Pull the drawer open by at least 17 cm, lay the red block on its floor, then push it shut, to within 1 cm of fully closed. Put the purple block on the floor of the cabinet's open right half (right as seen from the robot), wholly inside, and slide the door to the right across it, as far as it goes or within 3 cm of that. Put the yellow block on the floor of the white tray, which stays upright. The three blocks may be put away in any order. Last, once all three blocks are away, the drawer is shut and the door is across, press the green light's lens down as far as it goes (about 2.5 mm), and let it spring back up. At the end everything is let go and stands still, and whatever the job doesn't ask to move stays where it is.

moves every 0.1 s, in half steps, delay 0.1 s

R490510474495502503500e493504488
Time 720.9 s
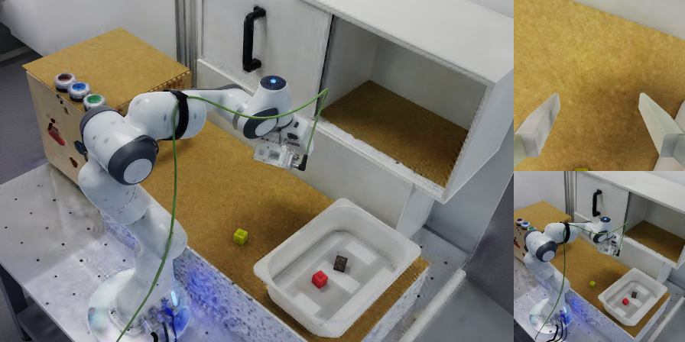C542 R535791579518597516590490458080e430712495

R462538411485506510500e478514453
R422572340474510519500e462532407
R388598306469510526500e454552372
R377608324470506528500e467562370
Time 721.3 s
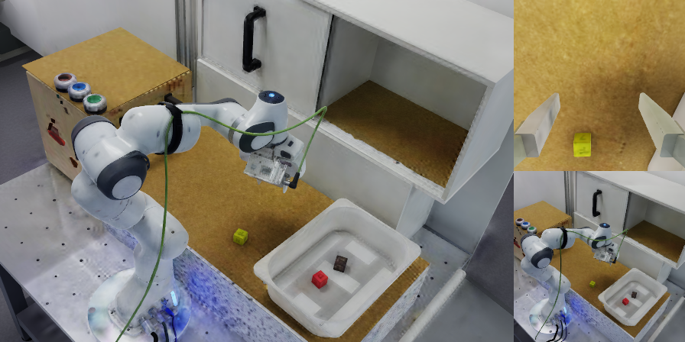C542 R520805550504600497588495453080e426717483

R392596368474502524500e484560392
R433560425483500514500e496542431
R475520475494498506500e502518471
hold
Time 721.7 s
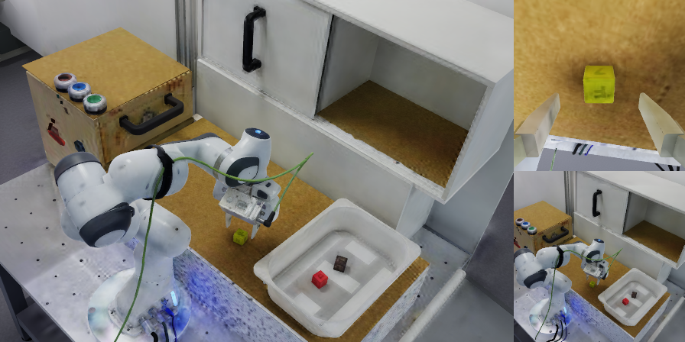C542 R504819532492598484588500453080e422726466

R503496501
hold
hold
hold
R503514501500500500478
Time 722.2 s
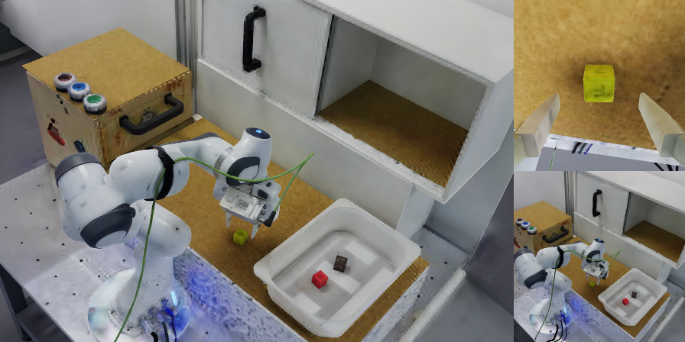C542 R505819532492598484589500454080e422726466

R503530501500500500478
R503540501502500499490
R500540500
R501520497499502498460
